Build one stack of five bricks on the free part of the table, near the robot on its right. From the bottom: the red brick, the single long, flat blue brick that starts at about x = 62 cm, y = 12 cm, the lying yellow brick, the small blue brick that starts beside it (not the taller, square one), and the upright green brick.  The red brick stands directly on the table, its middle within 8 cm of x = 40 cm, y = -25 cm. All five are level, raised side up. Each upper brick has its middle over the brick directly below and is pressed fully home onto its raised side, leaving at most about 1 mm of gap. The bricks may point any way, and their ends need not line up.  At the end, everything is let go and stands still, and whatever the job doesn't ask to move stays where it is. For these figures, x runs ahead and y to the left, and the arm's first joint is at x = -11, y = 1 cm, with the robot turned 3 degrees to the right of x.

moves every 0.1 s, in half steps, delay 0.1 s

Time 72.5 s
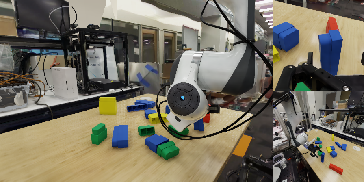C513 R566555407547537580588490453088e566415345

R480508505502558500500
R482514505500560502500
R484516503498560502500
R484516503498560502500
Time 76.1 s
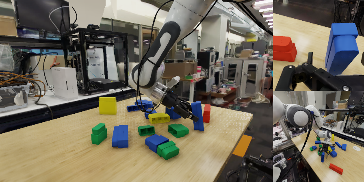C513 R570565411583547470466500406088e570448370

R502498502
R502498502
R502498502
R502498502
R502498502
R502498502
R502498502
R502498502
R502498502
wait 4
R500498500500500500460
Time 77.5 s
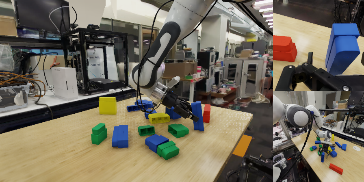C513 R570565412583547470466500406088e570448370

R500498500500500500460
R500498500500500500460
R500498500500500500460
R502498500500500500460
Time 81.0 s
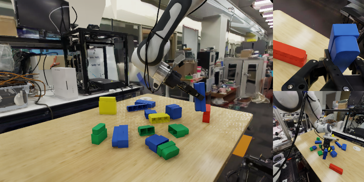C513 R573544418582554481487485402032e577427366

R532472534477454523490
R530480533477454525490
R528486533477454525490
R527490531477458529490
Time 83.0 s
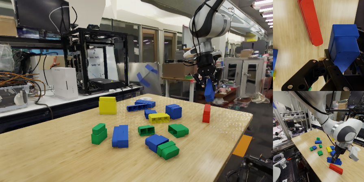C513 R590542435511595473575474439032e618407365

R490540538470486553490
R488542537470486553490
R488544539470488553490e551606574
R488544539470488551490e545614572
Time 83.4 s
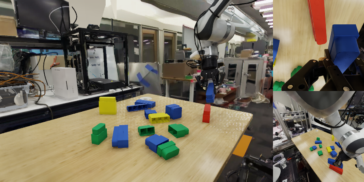C513 R593547437493591460584483448032e626415372

R488544539470488549490
R486546537474490543490
R486546533478492537490
R483538529485496529490
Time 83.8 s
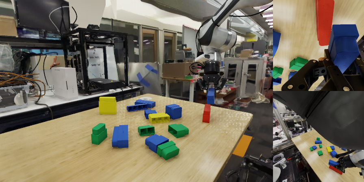C513 R594551439481584450588492454032e631425378

R483532523489498524490
R483526521493498518490
R483522517493500514490
R485520513495500512490
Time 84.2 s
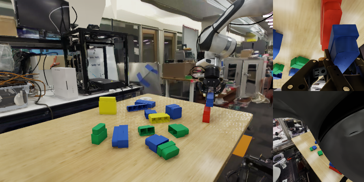C513 R593556441476581446589497455032e633433382

R485522511496500510490e515548515
R488524509496500508490e515546515
R491520512496500508490
R497518512
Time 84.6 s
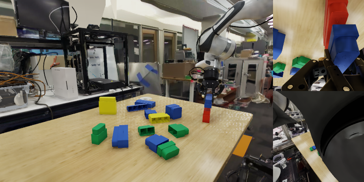C513 R592558441474580446589499455032e634436382

R499514512
R500512510
R500510508
R500510510
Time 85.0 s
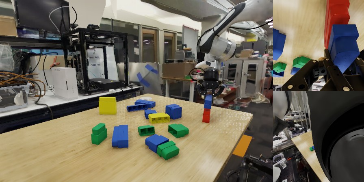C513 R592559442472579445589500455032e635438383

R500508510
R500504508
R500500504
hold
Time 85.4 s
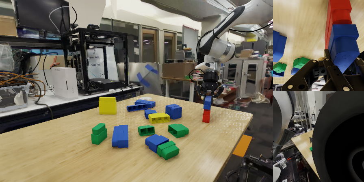C513 R592560443472578444589500455032e635440384

R500496500
R500496498
R500498496
R500498496
R502498496
R502498496
R502498496
R502498496
R502498496
R502498496
R502498496
R502498496
hold
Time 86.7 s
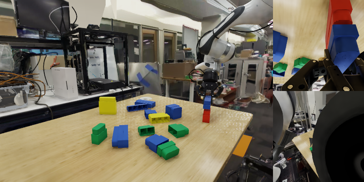C513 R591560443472578444589500455032e635441384

hold
hold
hold
hold
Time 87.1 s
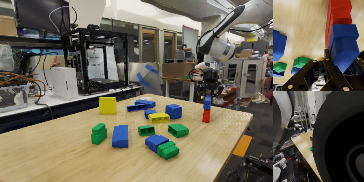C513 R591559443472578444590500455032e635440384

R502508504
R500514504500500498490
R500520506
R498522508
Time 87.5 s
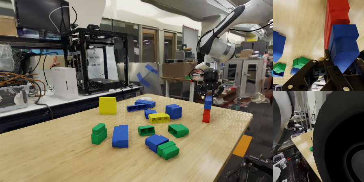C513 R592560442473578444589499455032e635440384

R494520508
R492518510
R492516510
R492516510
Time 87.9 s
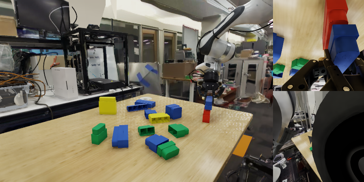C513 R593560442473578444590499456032e635441384

R493516512
R493516512
R493516512
R493512512
R495508512
R498504508
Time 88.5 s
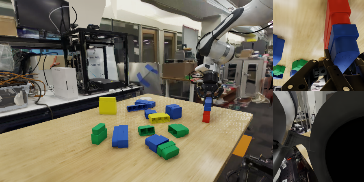C513 R592562443473578444590499456032e634442384

R500500506
hold
hold
R500496498
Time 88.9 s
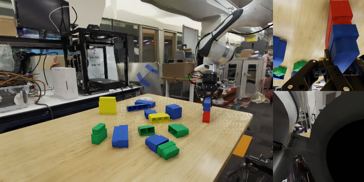C513 R592563444473578444589499455032e634443385

R500498496
R500498496
R500498496
R500498496
R500498496
R500498496
R500498496
R500498496
R500498496
R502498496
R502498496
R500504496500498498490
R500510494
R500512496
R500512498
R500510500
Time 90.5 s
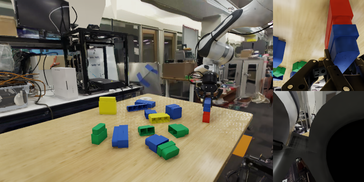C513 R592563443474578444590499456032e634443385

R500508502
R500506502
R500506502
R500506502
R500506502
R500506502
R500504504
R500504504
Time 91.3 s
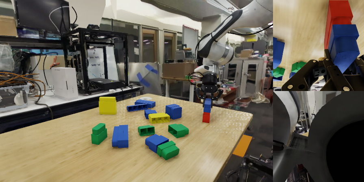C513 R592564443474578444590498456032e634443385

R500502504
hold
hold
R500506500
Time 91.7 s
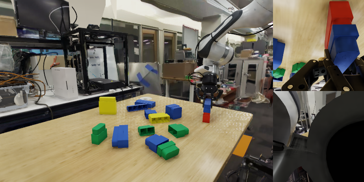C513 R592564443474579444590498456032e634444385

R500512500
R500520500
R502528500
R502534500
R504536502502500500490
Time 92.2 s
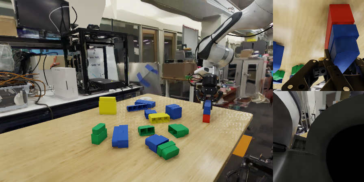C513 R592566443474579444590498456032e634445385

R504546502
R506558502504500498490
R506566502e510544508
R506566502e512544507
R506564502
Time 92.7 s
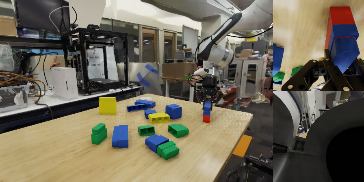C513 R592568443475579445590498456032e634445385

R506564500
R504546500
R502528500502500502490
R502512500500500502490
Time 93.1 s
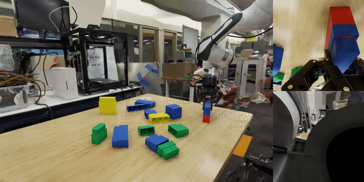C513 R592568443475579445590498456032e634445385

R500496500
hold
hold
hold
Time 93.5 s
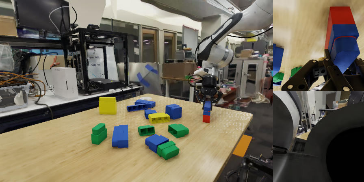C513 R592568443475580445590498457032e635445385

hold
hold
hold
hold
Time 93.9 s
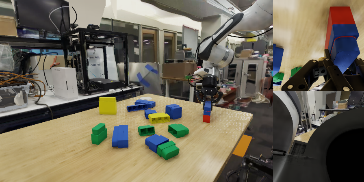C513 R592568443475580445590498456032e635446385

R496498498
R496498498
hold
hold
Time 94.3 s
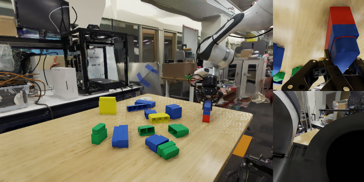C513 R592567443474579445590499456032e636446385

hold
hold
R502498498498500500540
R502498498498500500540
R502498500498500500540
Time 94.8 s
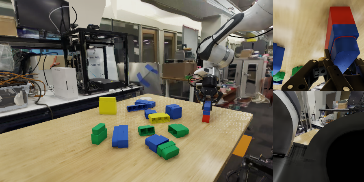C513 R592567443474579445590499456035e636446385

R502500502498500500540
R502500502500500500537
R500500504500500500529
R500500504500500500520
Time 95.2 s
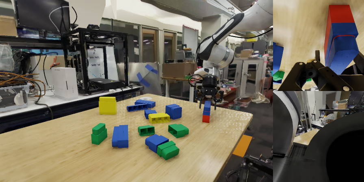C513 R592567443474579444590498456069e636446385

R500500504500500500511
hold
hold
hold
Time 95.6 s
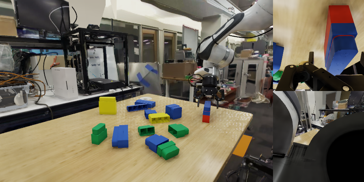C513 R592567443474579444590498456085e636446385

hold
hold
hold
hold
